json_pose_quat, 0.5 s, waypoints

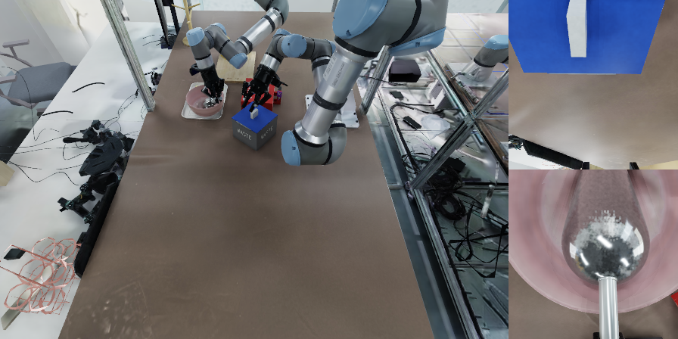R 591 80 139, -22 19 -96, -65 -76 1, 17. L 433 262 253, 45 59 -66, -80 61 0, 36. Camera 377 1125 1005, 2 -58 -81, -100 -3 0
{"right": {"position": [0.591, 0.080, 0.139], "rotation": [0.049, -0.927, 0.345, 0.139], "gripper": 0.017}, "left": {"position": [0.433, 0.262, 0.253], "rotation": [0.368, -0.405, 0.817, 0.182], "gripper": 0.036}}

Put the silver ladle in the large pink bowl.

{"right": {"position": [0.591, 0.080, 0.133], "gripper": 0.000}}
